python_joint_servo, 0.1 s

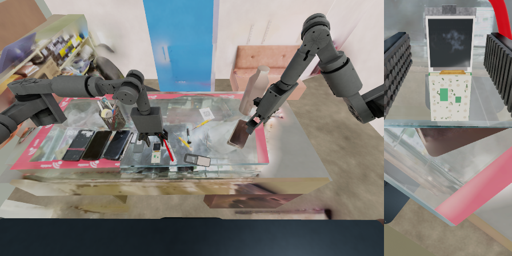R joints -41 66 74 -114 68 125 28, 438 -248 142, 6 5 -100, 63 -77 0, 81. L joints 14 77 -22 -96 -77 92 -95, 433 157 30, 0 1 -100, 5 -100 -1, 49. Torso joints 214. Base. Head 0 52. Camera 59 -1 604, 63 0 -78, 0 -100 0
right.servo_j([-0.721, 1.147, 1.291, -1.995, 1.187, 2.188, 0.497])
right.gripper.move(0.081)
left.servo_j([0.248, 1.347, -0.393, -1.678, -1.343, 1.597, -1.654])
left.gripper.move(0.049)
torso.move(0.214)
base.move(0.000, 0.000, 0.000)
head.move(0.000, 0.900)

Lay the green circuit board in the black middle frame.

left.servo_j([0.253, 1.351, -0.388, -1.677, -1.336, 1.592, -1.654])
left.gripper.move(0.050)
